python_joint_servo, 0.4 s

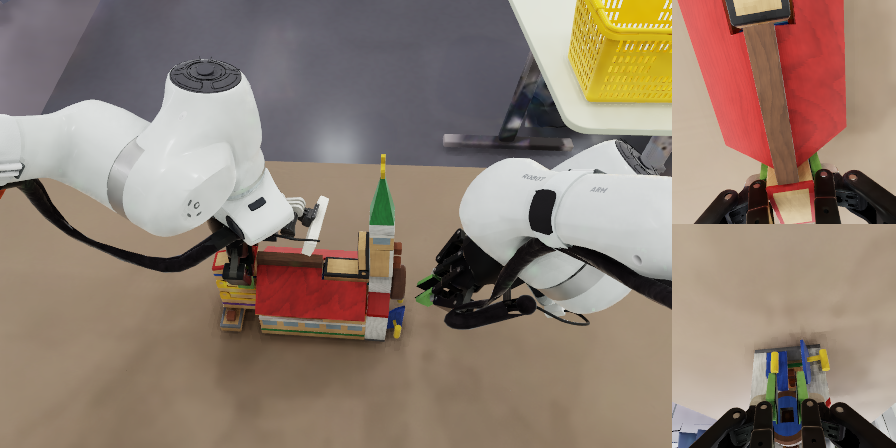R joints 6 -5 17 -143 52 145 80, 445 -148 84, 7 51 -86, -99 14 0, 20. L joints -73 3 40 -124 -2 128 61, 458 116 104, 1 0 -100, -100 2 -1, 32. Camera 12 -32 778, 62 3 -78, 4 -100 0
right.servo_j([0.112, -0.089, 0.290, -2.496, 0.910, 2.528, 1.404])
right.gripper.move(0.020)
left.servo_j([-1.271, 0.057, 0.706, -2.169, -0.036, 2.229, 1.065])
left.gripper.move(0.032)

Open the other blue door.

right.servo_j([0.100, -0.022, 0.272, -2.432, 0.896, 2.482, 1.325])
right.gripper.move(0.021)
left.gripper.move(0.000)
